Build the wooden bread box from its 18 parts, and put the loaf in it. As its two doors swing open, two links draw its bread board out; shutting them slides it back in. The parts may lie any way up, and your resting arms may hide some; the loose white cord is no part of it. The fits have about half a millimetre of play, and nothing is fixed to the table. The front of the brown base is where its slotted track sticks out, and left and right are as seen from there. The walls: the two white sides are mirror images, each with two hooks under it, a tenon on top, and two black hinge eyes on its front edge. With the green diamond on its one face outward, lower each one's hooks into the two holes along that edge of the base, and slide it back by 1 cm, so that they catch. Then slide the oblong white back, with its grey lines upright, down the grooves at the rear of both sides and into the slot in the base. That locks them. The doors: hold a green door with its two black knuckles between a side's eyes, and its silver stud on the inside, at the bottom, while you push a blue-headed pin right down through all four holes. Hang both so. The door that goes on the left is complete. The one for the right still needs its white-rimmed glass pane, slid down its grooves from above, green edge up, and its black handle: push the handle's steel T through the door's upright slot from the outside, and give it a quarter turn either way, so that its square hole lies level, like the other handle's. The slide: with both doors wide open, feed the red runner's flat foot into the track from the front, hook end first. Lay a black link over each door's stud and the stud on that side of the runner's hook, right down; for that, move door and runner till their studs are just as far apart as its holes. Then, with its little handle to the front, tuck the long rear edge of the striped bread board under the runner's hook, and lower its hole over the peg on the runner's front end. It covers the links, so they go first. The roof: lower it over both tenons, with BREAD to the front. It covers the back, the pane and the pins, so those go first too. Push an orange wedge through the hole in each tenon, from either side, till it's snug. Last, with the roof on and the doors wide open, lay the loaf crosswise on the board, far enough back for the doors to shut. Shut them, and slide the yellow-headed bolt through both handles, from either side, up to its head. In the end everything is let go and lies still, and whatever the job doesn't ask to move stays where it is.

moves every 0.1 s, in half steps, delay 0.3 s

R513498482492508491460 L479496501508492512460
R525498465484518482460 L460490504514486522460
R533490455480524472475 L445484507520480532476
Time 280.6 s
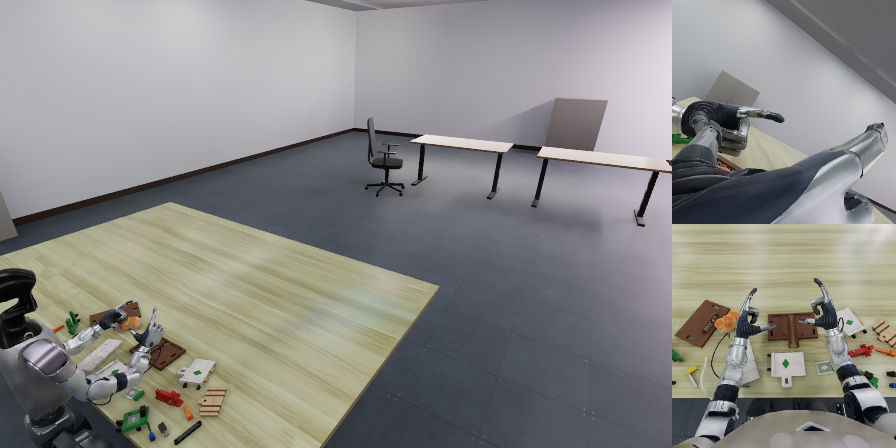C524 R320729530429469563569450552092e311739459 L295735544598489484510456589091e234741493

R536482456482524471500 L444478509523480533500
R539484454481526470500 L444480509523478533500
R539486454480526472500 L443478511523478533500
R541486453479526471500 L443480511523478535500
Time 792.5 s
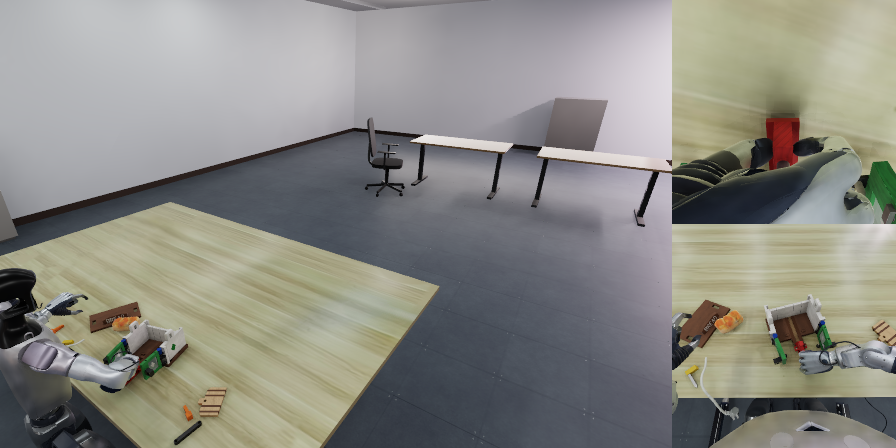C524 R307772500506597525404499528012e342715451 L250725549561560551521425563041e204682511

R500498504
R502498503
R502498503
R502498503
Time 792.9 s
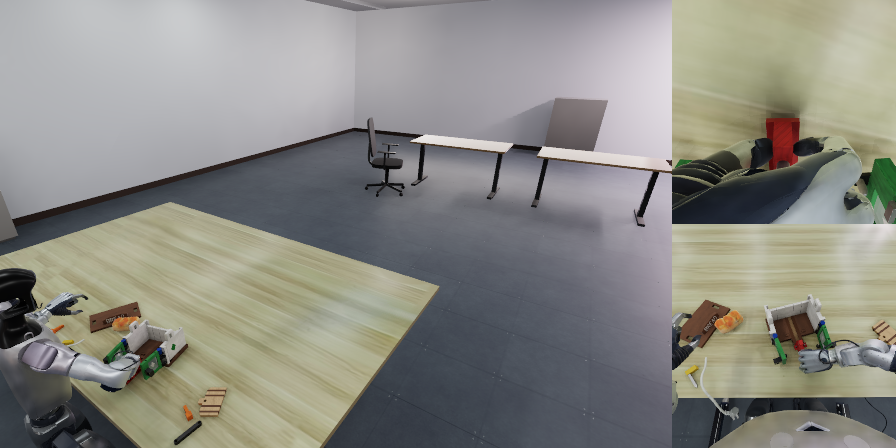C524 R307772501506597525404499527012e341715451 L250725549561560551521425563041e204682511

hold
hold
hold
hold
R502500506
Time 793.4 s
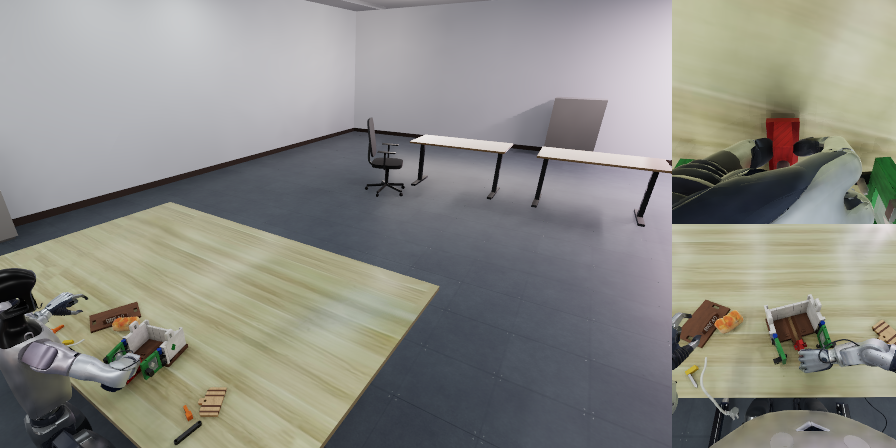C524 R307772501506597525404499528012e341715452 L250725549561560551521425563041e204682511

R503500512
R504500514
R504500514
R504500514
R504500514
R504500514
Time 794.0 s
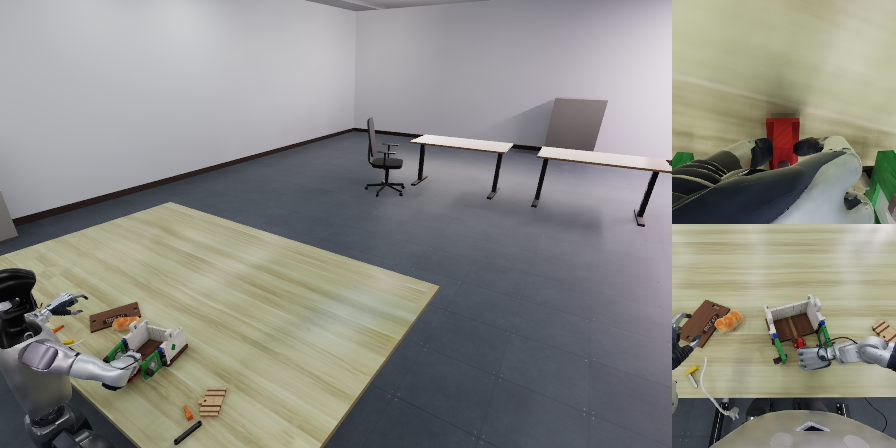C524 R308772504507597525404499528012e341715453 L250725549561560551521425563041e204682511

R504500514
R504500510
hold
hold
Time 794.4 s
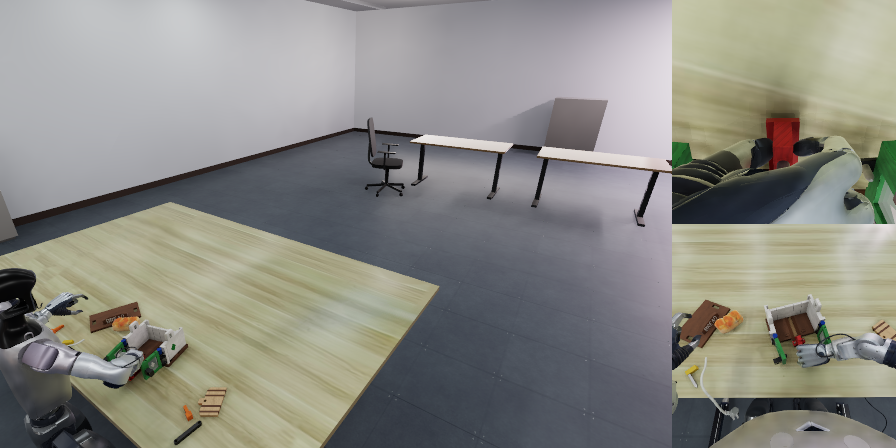C524 R309772506507597525404499528012e341715455 L250725549561560551521425563041e204682511

hold
hold
R503500505
R502500511
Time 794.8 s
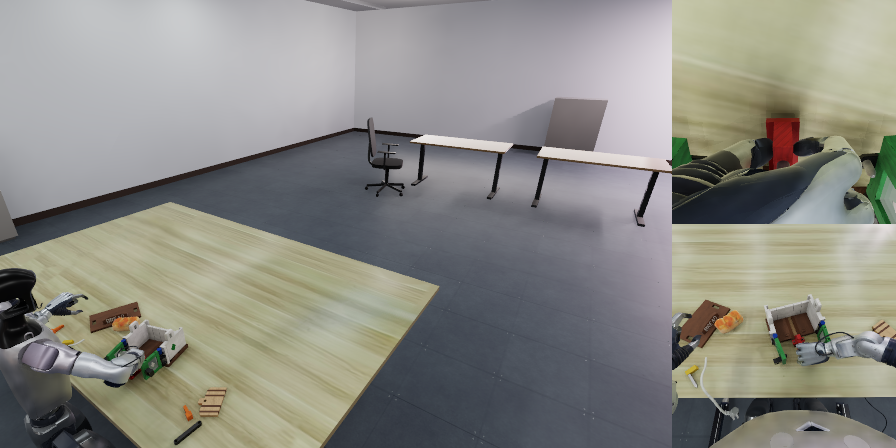C524 R309772507506597525404499528012e341715456 L250725549561560551521425563041e204682511

R504500514500498500490
R505500516
R505500516
R504500514
R504500514
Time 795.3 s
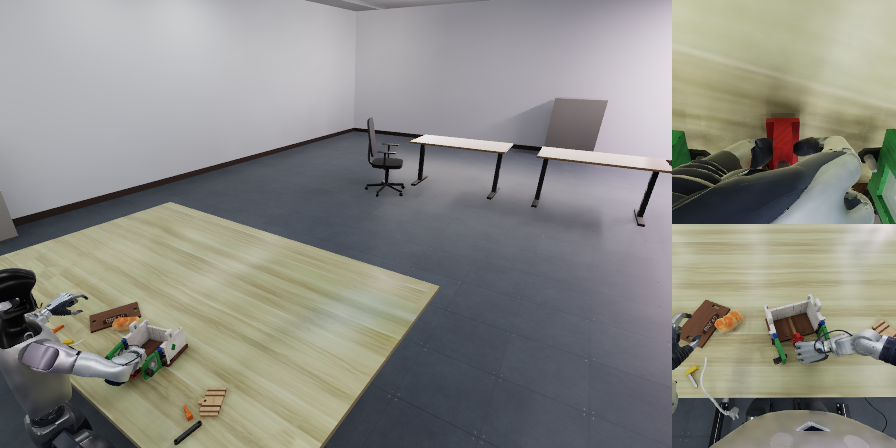C524 R310772509506597525404499528012e340715458 L250725549561560551521425563041e204682511

R504500514
R504500510
R502500503
R501502502
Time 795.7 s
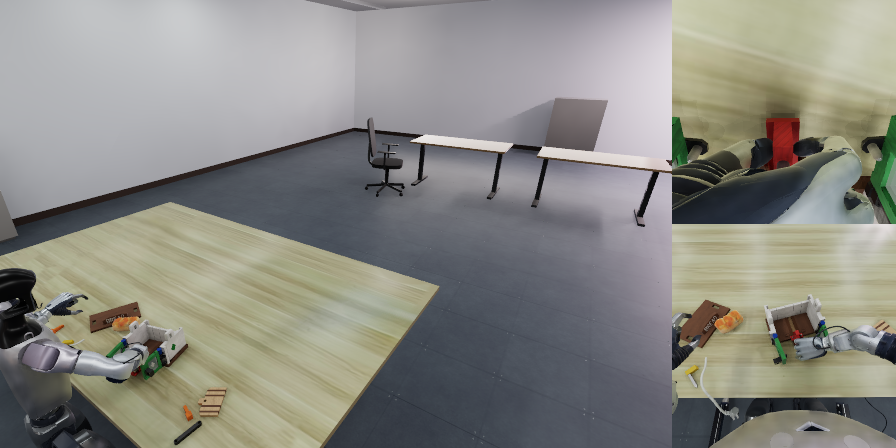C524 R310772512506597525404499528012e340715460 L250725549561560551521425563041e204682511

hold
R501500502501498497515
R500500500501498497515
R500500500501498497513
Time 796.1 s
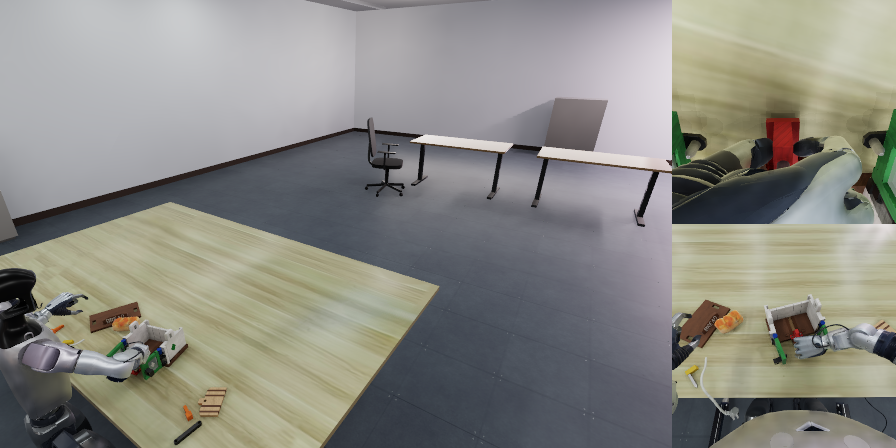C524 R311772512506597525404499528012e339715461 L250725549561560551521425563041e204682511

hold
hold
hold
hold
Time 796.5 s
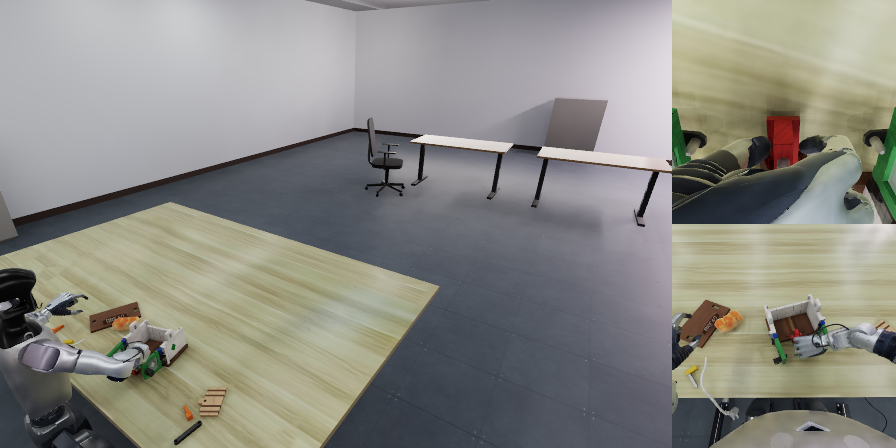C524 R311772512506597525404499527021e339715461 L250725549561560551521425563041e204682511

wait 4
R499488498 L484518520497500507481
R500476496 L469536537495500515481
R497466492 L459548550497500521491
R495472496 L472532534498502515500
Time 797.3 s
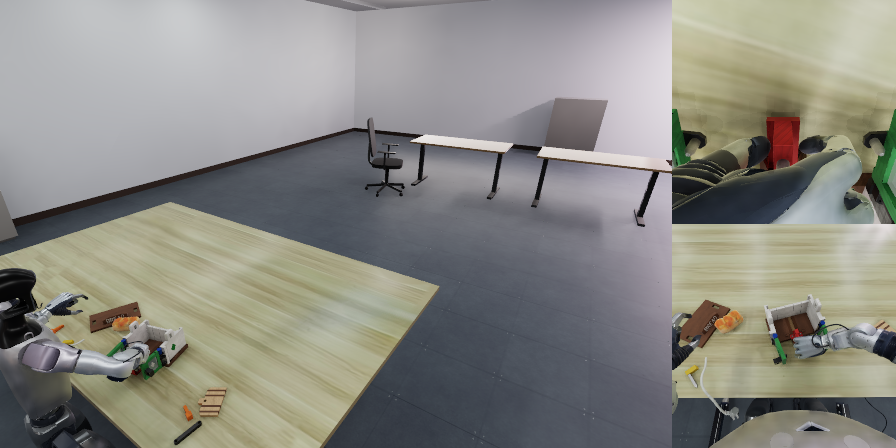C524 R311772512507597525404500527021e340715461 L249725549561561551521426563038e204683511

R493472497 L467534530496502517500
R495468496500502504500 L459540529492502521500
R498460494 L447548536493500526500
R502456485504512510522 L442550532489498528500
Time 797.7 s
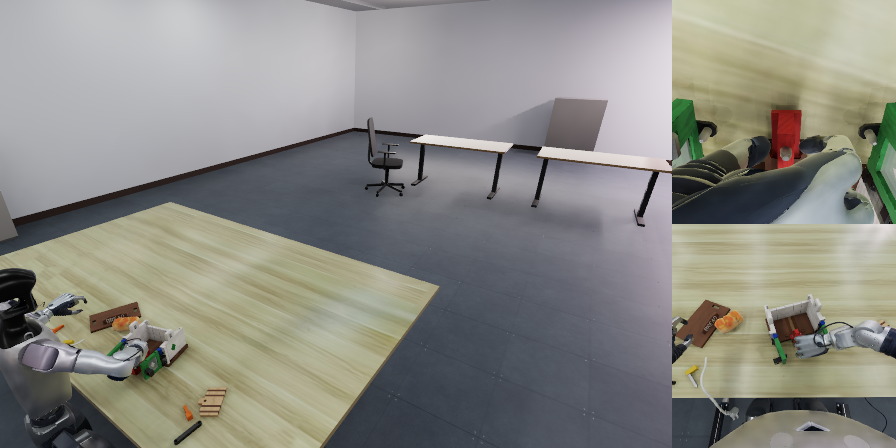C524 R311767511508596525403501526021e341712459 L243733556554568549528430566025e202687510

R504454476507520515522 L439552527488498529500
R504456473509522518512 L443548522488498526500
R503452475512522519500 L440546517486496526500
R506452472512526519500 L435548513484494527500
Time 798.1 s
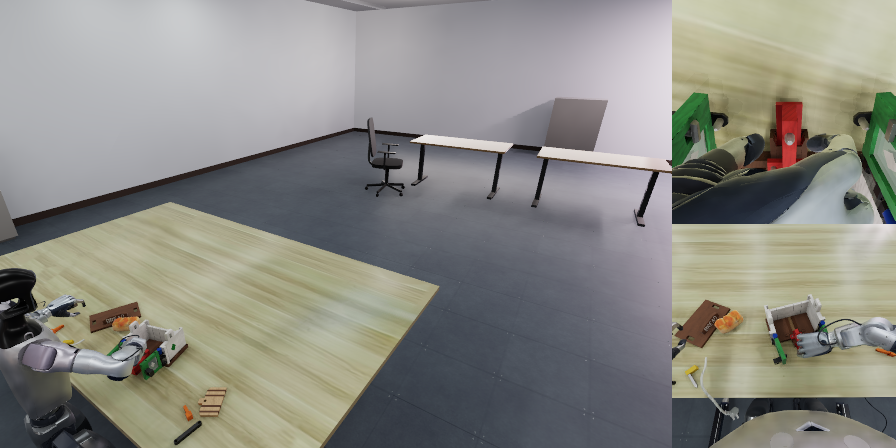C524 R312762509507596526405499530035e343709456 L235740561544577546537438570025e201689509

R505456475511524517500 L440542510486494526500
R507456477514524517500 L438542504485494524500
R508454476514526517500 L433542500483494525500
R508460476511524517500 L438538499485494524500
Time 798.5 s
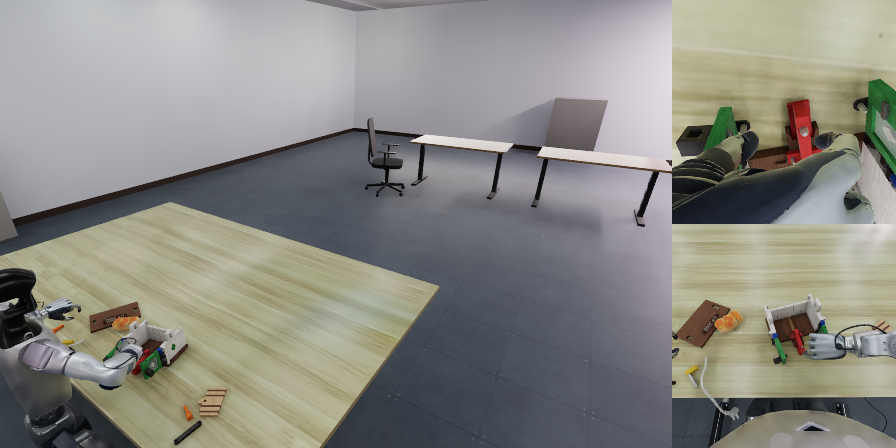C524 R314755503503595530410489543040e344706444 L225749563531587539543451576025e200693508

R508458479512524519500 L436536496485492524500
R510458475513526520500 L432538491482490524500
R513464475511524517500 L438534492482492521500
R510462479514524517500 L438532488481492522500
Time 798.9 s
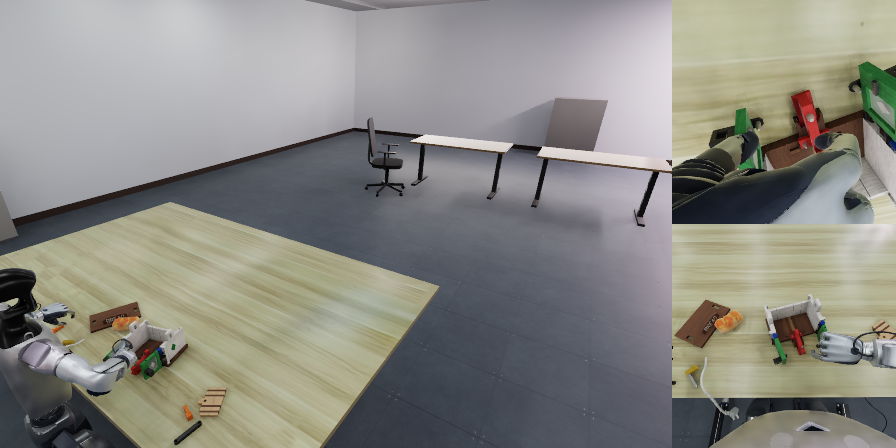C524 R316749498500594535419479555040e343700435 L215756563517594531546465581025e200695508

R514462477514526517500 L432534482480490525500
R514468477511524517500 L436530482482490521500
R513470480511526517500 L436528477482490521500
R515472476510528520500 L431528473479488523500
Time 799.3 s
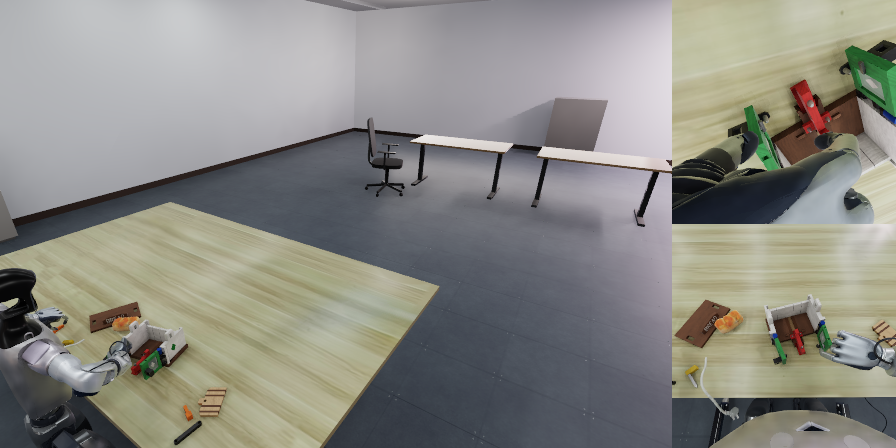C524 R318742494497591542430469564040e341693428 L205763561504598520546480586025e199698507

R518478476506526517500 L439524475481490522500
R521476477510528520500 L460514485487494513500
R524474475511532521500 L480502494496496505500
R533474470511538524500 L489500498
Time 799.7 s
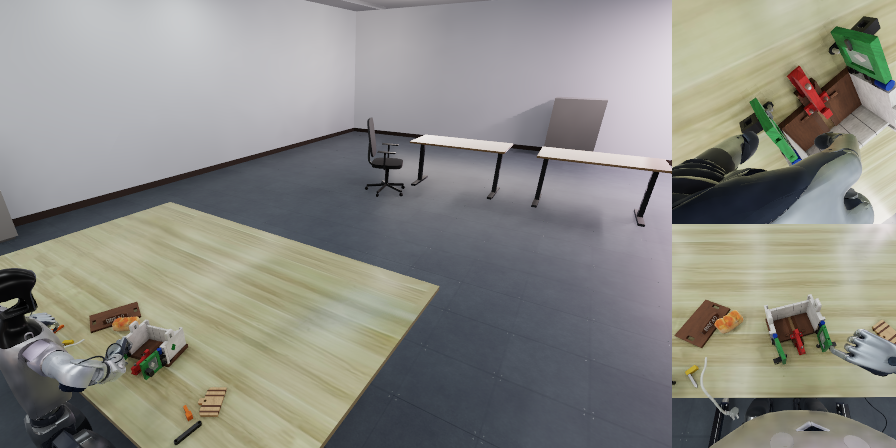C524 R321737490496587548443458571040e338686425 L195768556492599509543496590025e199699507

R534476471512538526500 L491498501
R538482474512538526500 L495496503
R539486475511540524500 L495496503
R543490478509540525500 L494496502
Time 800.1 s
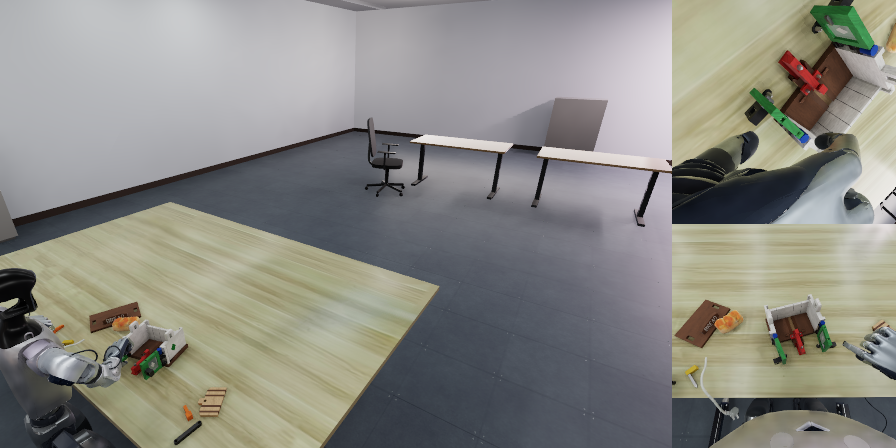C524 R326730486495582557464445575040e335679424 L192770555488599504541501591025e199700507

R543492478509540525500 L496498500
R545494481509540525500 L496498500
R548496481510540522500
R550500485510540522500
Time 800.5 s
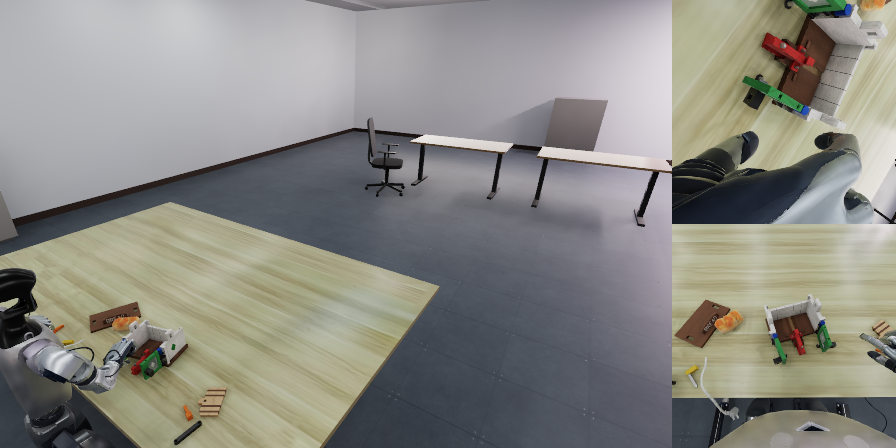C524 R332727484497576565489435575040e333677424 L192770555488599505541501591025e199700507

R551502487509540525500
R554504487509540525500
R555506489509540525500
R552508488510538522500
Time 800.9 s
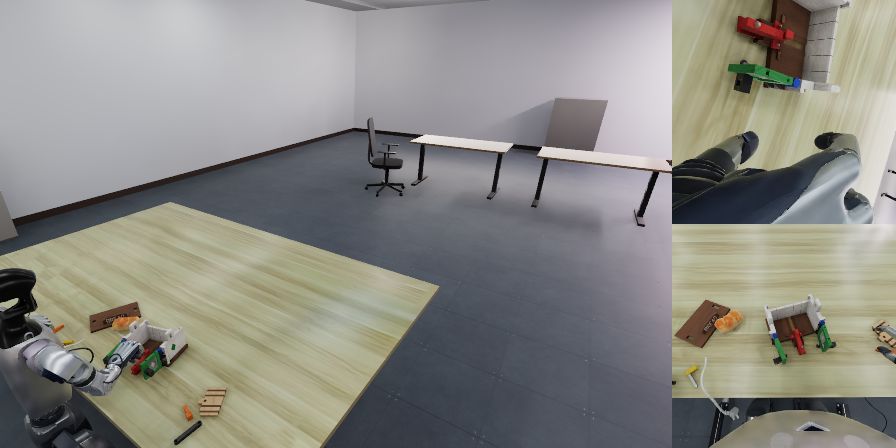C524 R339725483502570572514429569040e334677423 L191769555488599505541501591025e199700507

R546508490507534519500
R538510490504528514500
R525510491501518509500
R523508492500514507500
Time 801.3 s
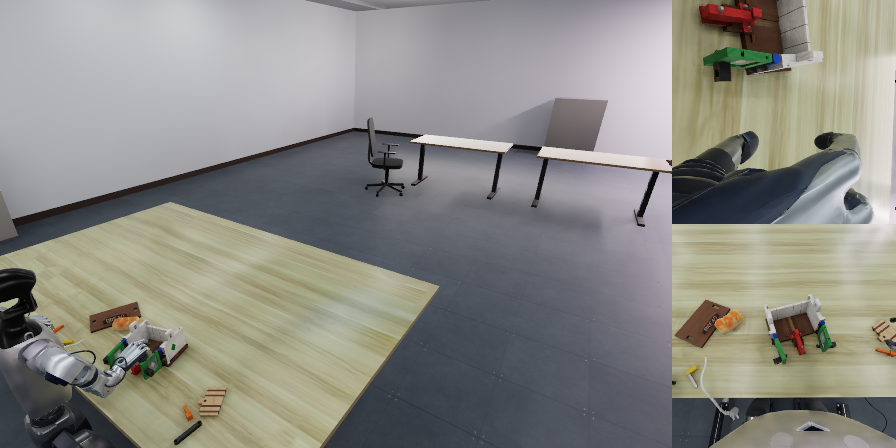C524 R346724483507565576534427560040e334679423 L191769555487599505541501591025e199700507

R523506492502514506500
R525506494503516508500
R522506493503516508500
R523506495502516506500
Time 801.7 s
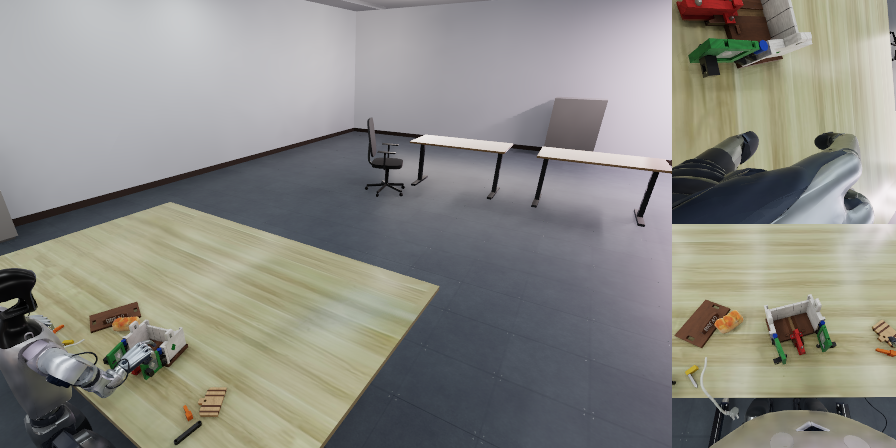C524 R350725483511563577545428553040e335681423 L191769555487599505541501591025e199700507

R522506493500514504500
R516506492499510503500
R511504491
R507504493
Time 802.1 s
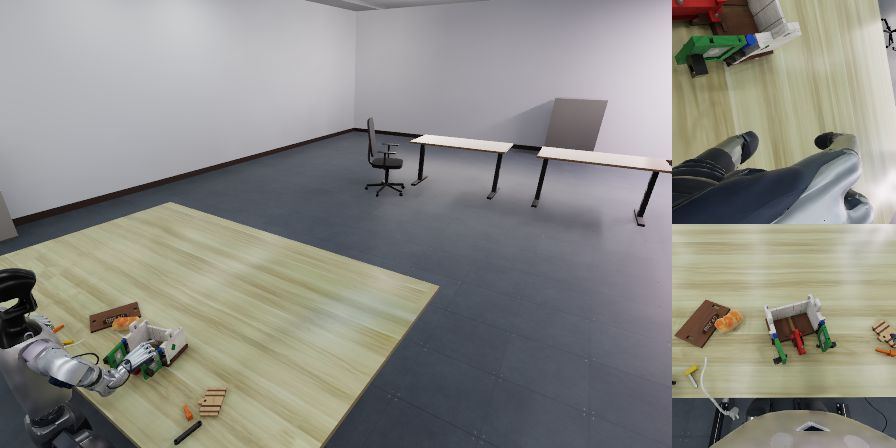C524 R352725483513562578552429548040e336681423 L191769555488599505541501591025e199700507

R506504494
R506504494
R506504494
R506504494
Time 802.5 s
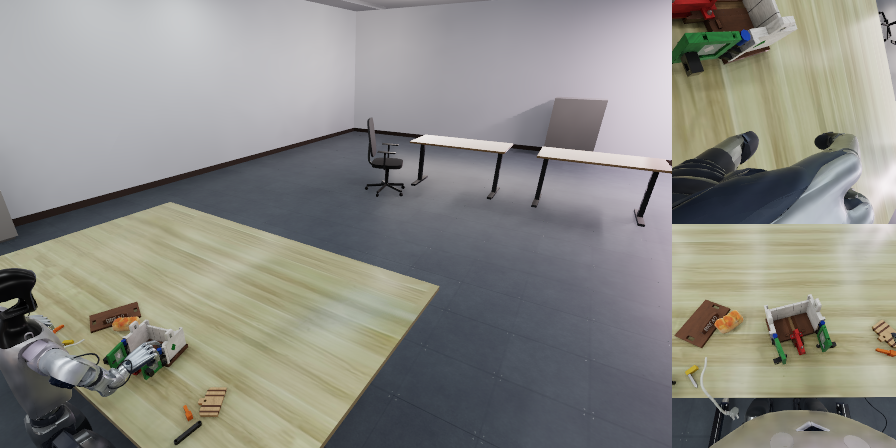C524 R353725483515561578554429546040e336682424 L191769555488599505541501591025e199700507

R504504495
R502502496
hold
hold
hold
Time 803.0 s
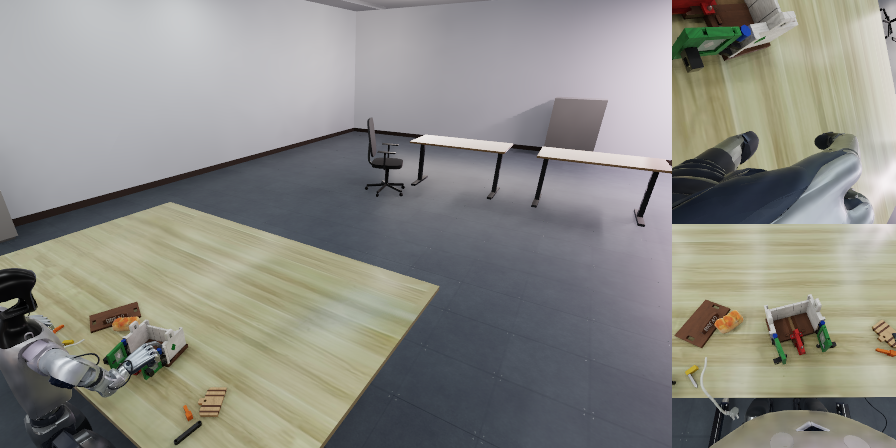C524 R354726482516562577554429546040e336682424 L191769555488599505541501591025e199701507

L500514500
L500524500
L497528499
L497526495498504504500
L498520497
L498518497
